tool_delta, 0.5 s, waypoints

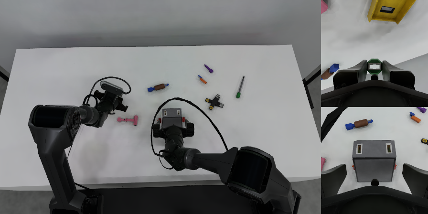R 30 856 279, -2 70 71, 100 0 2, 98. L -203 890 424, 18 66 73, -88 -23 42, 27. Camera 954, -2 93 38, 100 2 0

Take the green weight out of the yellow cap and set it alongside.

R500500500500500500501 L505549517479484456473
